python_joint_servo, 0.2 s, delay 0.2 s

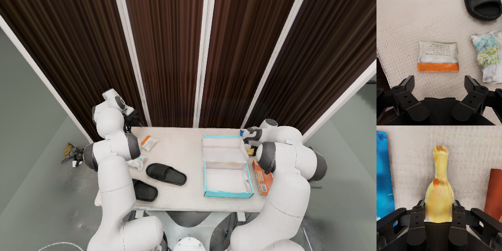R joints -12 37 -4 -108 4 144 20, 609 -419 23, 0 0 -100, -99 -13 0, 37. L joints 21 53 3 -62 -21 93 97, 660 432 118, -20 -43 -88, -91 41 0, 85. Camera -61 52 1060, 65 1 -76, 6 -100 3
right.servo_j([-0.204, 0.640, -0.062, -1.880, 0.064, 2.516, 0.342])
right.gripper.move(0.037)
left.servo_j([0.360, 0.929, 0.057, -1.077, -0.370, 1.623, 1.699])
left.gripper.move(0.085)

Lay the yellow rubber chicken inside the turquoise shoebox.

right.servo_j([-0.200, 0.544, -0.068, -1.897, 0.054, 2.437, 0.347])
right.gripper.move(0.000)
